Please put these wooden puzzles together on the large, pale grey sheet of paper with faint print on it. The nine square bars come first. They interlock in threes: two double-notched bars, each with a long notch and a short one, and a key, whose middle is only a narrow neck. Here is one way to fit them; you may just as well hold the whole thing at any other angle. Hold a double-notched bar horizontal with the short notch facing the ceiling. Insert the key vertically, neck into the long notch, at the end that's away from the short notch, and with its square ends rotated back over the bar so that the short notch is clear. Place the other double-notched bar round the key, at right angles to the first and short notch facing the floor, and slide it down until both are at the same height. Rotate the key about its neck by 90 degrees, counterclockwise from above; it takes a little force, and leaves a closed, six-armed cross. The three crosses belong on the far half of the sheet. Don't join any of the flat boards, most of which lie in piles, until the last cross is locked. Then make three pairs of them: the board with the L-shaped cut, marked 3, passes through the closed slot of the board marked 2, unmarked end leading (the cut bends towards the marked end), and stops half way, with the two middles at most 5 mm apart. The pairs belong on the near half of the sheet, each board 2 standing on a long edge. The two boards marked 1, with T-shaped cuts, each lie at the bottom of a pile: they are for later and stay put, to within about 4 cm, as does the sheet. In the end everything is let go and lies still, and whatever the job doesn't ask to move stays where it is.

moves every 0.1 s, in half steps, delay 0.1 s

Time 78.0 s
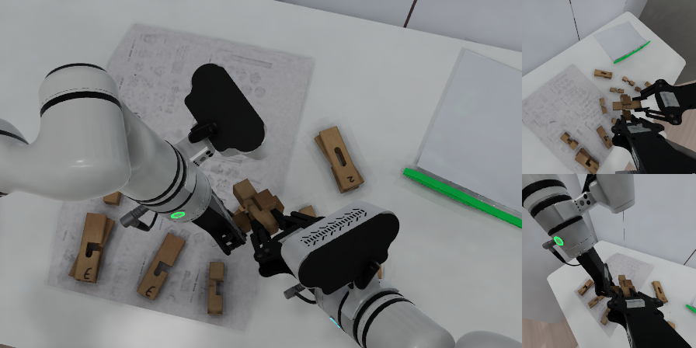C573 R499692295454568556585516550019e588626231 L490697293528596499552484416019e418633283

R507508493495502507490
R503510491
R499512492 L498500502
R497512492 L497502505
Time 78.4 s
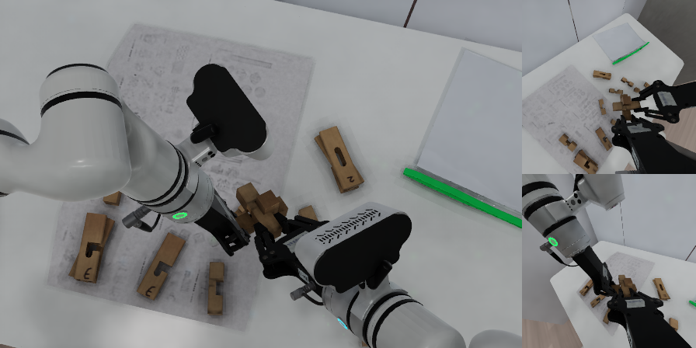C573 R500693294452568556585521549019e590626229 L491696293528596498551483416019e419633283

R497514494 L497500505
R499514496
R500514500
R501518496
